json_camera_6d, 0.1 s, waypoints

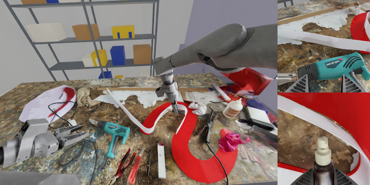R 270 128 728, 38 79 47, 32 -59 74, 28. L -276 188 498, 50 3 87, 81 34 -48, 50. Base. Camera 628, -3 -79 -62
{"right": {"position": [0.270, 0.128, 0.728], "rotation": [-0.867, 0.137, 0.478, 0.315, -0.592, 0.742], "gripper": 0.028}, "left": {"position": [-0.276, 0.188, 0.498], "rotation": [0.312, -0.939, -0.143, 0.809, 0.341, -0.479], "gripper": 0.050}, "base": [0.000, 0.000, 0.000]}

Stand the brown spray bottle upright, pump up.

{"right": {"position": [0.270, 0.125, 0.729], "rotation": [-0.869, 0.142, 0.474, 0.308, -0.596, 0.742], "gripper": 0.000}, "left": {"position": [-0.276, 0.188, 0.498], "rotation": [0.312, -0.940, -0.141, 0.808, 0.340, -0.480], "gripper": 0.051}, "base": [-0.001, 0.000, 0.000]}
